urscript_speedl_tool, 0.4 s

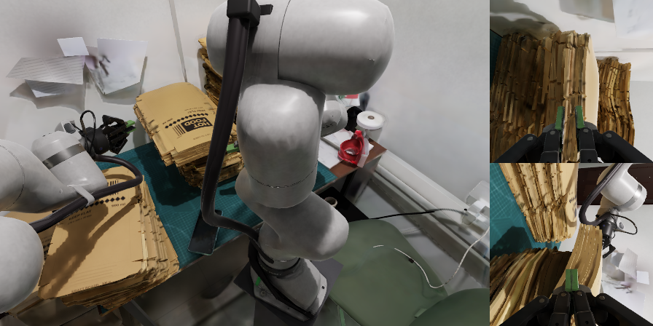R -42 550 589, -95 26 -14, -26 -97 -5, 2. L -380 549 700, 44 21 87, 10 -98 19, 17. Camera 795, 0 72 69, 100 0 0

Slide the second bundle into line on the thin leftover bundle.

speedl(in_tool([-0.001, 0.001, 0.004, 0.02, 0.01, -0.02]), a=5) # right
rq_move(254) # right
speedl(in_tool([-0.047, -0.005, -0.022, 0.00, -0.03, 0.01]), a=5) # left
rq_move(254) # left
